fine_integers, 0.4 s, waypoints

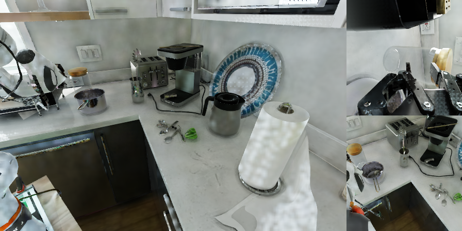R 436 571 185, 47 67 -58, 42 40 81, 41. Camera 147 -557 527, 63 57 -53, 66 -75 -1
43573,57056,18453,9307,24295,13066,4082

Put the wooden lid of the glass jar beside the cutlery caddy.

48190,56932,21307,8500,22079,14069,4054
